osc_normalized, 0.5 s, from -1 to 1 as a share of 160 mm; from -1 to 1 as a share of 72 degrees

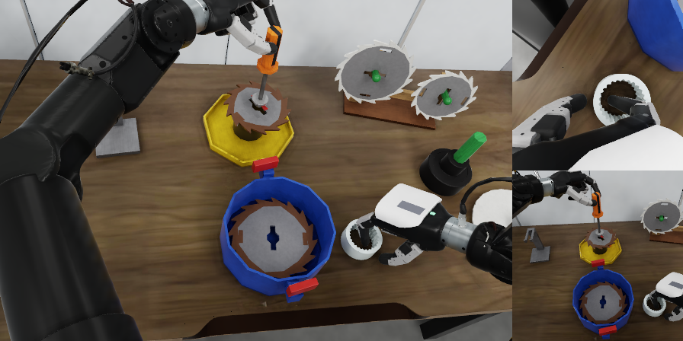R 320 -176 21, -16 23 -96, 83 56 -1, 27, tips -5 118 183, -5 164 178, -14 122 115, -33 124 111, -52 127 109. L 598 2 258, -25 -79 -56, 93 -36 10, 24, tips 9 122 179, 8 165 176, 17 124 114, 36 124 110, 55 128 108. Camera 84 181 724, 50 -20 -84, -16 -98 14

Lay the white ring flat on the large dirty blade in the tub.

[0.002, 0.001, 0.001, 0.000, 0.000, 0.000, 1.00, 0.002, 0.070, -0.032, 0.003, -0.053, -0.024, 0.000, 0.000, 0.000, 0.000, 0.000, 0.000, 0.000, 0.000, 0.000, 0.043, 0.007, -0.009, 0.000, -0.014, 0.021, 1.00, 0.000, 0.000, 0.000, 0.000, 0.000, 0.000, 0.000, 0.000, 0.000, 0.000, 0.000, 0.000, 0.000, 0.000, 0.000]
